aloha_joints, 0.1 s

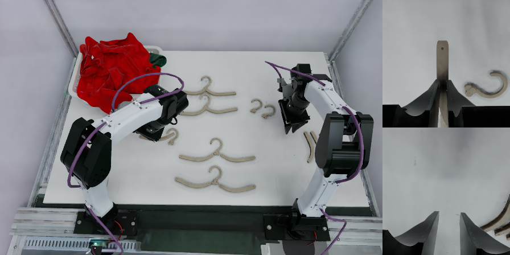R joints 0 107 81 -58 0 -10, 334 -318 66, 9 -1 -100, 17 -98 2, 24. L joints -36 102 80 -80 -31 -117, 272 184 105, 15 52 -84, 97 -24 3, 11. Camera -156 15 947, 48 2 -87, 3 -100 -1
[-0.634, 1.773, 1.404, -1.404, -0.544, -2.033, 0.12, -0.008, 1.859, 1.415, -1.015, 0.007, -0.182, 0.27]

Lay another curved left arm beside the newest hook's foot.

[-0.631, 1.776, 1.409, -1.440, -0.559, -2.033, 0.00, -0.117, 1.919, 1.477, -1.070, -0.015, -0.336, 0.26]
